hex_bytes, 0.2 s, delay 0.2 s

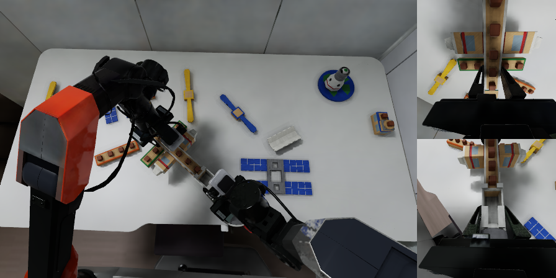R 10 623 85, -59 63 51, 66 -1 75, 39. L -126 614 204, 19 96 -18, -66 -1 -75, 31. Camera 690, 0 95 32, 100 0 0

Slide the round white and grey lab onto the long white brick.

88080089C800800800FFF800800800800800800FFF
